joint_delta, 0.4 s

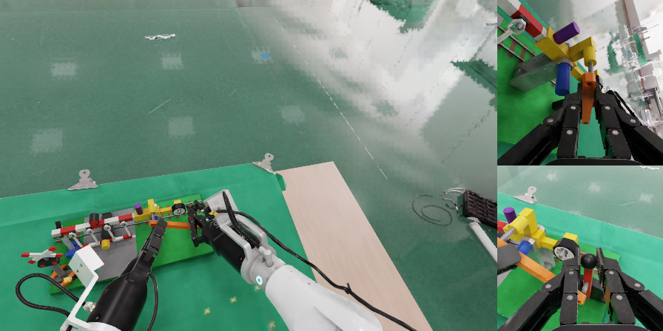R joints 46 -64 -49 74 -16 11 -37, 598 -68 130, 82 39 -42, 42 -91 -1, 18. L joints -45 72 75 -65 82 -36 -98, 561 12 133, 88 -37 -29, 5 -54 84, 13. Camera 231 -48 742, 59 -23 -77, -24 -97 9

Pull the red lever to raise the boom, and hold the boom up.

R500500500500500500500494 L494504501512506503487487
